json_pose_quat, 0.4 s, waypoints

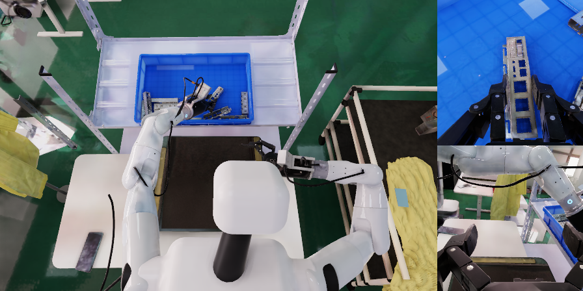R 368 -39 548, 14 99 -9, 98 -13 16, 94. L 759 60 344, 69 -44 -58, -59 -81 -8, 27. Camera 20 22 1414, 42 1 -91, 2 -100 0
{"right": {"position": [0.368, -0.039, 0.548], "rotation": [0.398, -0.518, -0.528, -0.543], "gripper": 0.094}, "left": {"position": [0.759, 0.060, 0.344], "rotation": [0.107, 0.839, -0.292, 0.446], "gripper": 0.027}}

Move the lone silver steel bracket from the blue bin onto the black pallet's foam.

{"left": {"position": [0.710, 0.097, 0.426], "rotation": [0.115, 0.831, -0.317, 0.442], "gripper": 0.000}}
